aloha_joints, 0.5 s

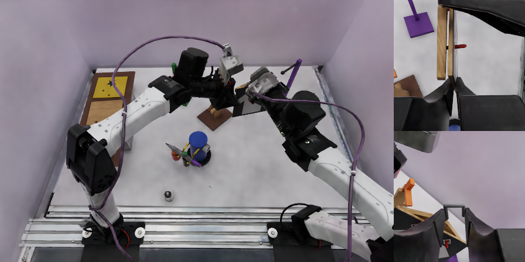R joints 28 61 48 21 5 -42, 360 -155 357, 91 39 14, 21 -73 65, 28. L joints -40 105 99 -20 34 8, 339 -98 269, 20 -91 -37, -95 -27 14, 5. Camera -133 7 827, 54 2 -84, 1 -100 -3
[-0.700, 1.838, 1.721, -0.354, 0.600, 0.135, 0.06, 0.488, 1.062, 0.838, 0.370, 0.083, -0.731, 0.33]

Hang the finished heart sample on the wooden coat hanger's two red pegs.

[-0.694, 1.810, 1.701, -0.375, 0.604, 0.142, 0.39, 0.488, 1.061, 0.839, 0.366, 0.083, -0.731, 0.00]
